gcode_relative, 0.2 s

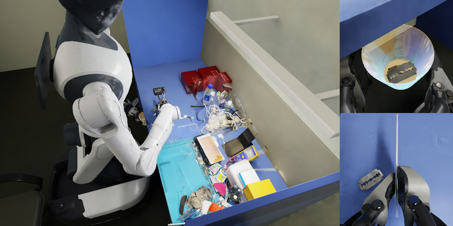R 286 120 60, 0 86 -51, 100 0 0, 2. L 165 129 -71, 75 -64 -17, -65 -76 0, 68. Camera 116 -694 935, 17 62 -76, 96 -27 0

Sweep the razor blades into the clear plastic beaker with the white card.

T1 G91 G1 X-3.9 Y4.6 Z-12.2 A0.0 B0.0 C0.0 S0.0
T2 G91 G1 X0.0 Y0.0 Z0.0 A0.0 B0.0 C0.0 S49.6
